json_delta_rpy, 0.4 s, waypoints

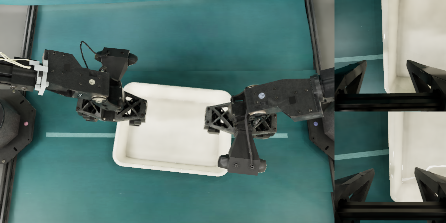R -26 -149 83, 0 0 -100, 12 99 0, 61. L 5 129 80, 0 2 -100, -11 -99 -2, 61. Camera -186 -4 787, 28 1 -96, 0 -100 -2

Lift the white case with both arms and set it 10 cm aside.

{"right": {"position": {"x": 0.0, "y": 1.6, "z": -32.2}, "rotation": {"roll": 0.6, "pitch": 0.1, "yaw": 0.4}, "grip": 0.98}, "left": {"position": {"x": 1.1, "y": -2.5, "z": -31.8}, "rotation": {"roll": -0.9, "pitch": -0.1, "yaw": 0.2}, "grip": 0.98}}
